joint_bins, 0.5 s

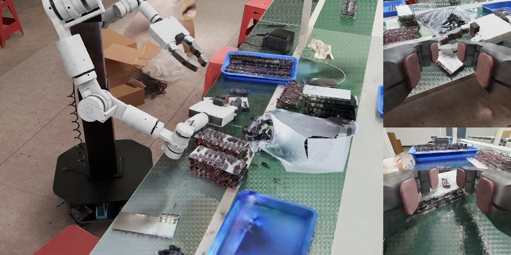R joints 111 -67 -82 -41 102 74 -110, 620 -266 47, 58 78 -23, 80 -60 -3, 43. L joints -81 -102 160 -113 28 59 -13, 491 -156 171, 58 -67 -46, -77 -64 -4, 48. Torso joints 330. Base. Camera 202 -2036 1131, 11 82 -56, 99 -13 0

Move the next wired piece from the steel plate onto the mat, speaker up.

128 128 128 129 128 128 127 51 128 128 128 128 128 128 128 115 128 128 128 128
